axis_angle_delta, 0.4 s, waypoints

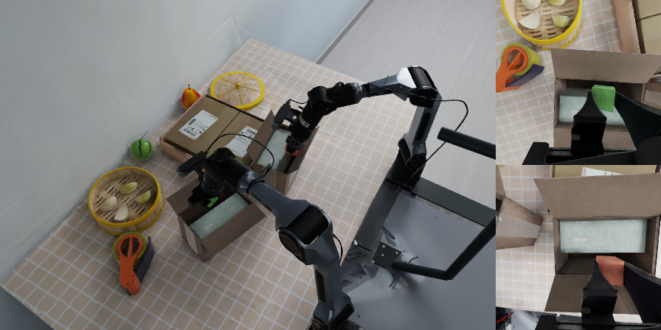R 323 -104 155, 26 3 -97, 10 -99 -1, 33. L 433 193 165, 28 -8 -96, -27 -96 0, 38. Camera 1 692 1140, 32 -53 -79, -85 -52 0

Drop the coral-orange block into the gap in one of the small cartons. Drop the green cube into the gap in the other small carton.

right position: 0.0 0.0 -2.9; rotation: -0.68 0.61 0.41 0.2; gripper: 2.9
left position: 0.5 -0.4 -3.4; rotation: 0.02 0.17 -0.99 0.3; gripper: 2.7
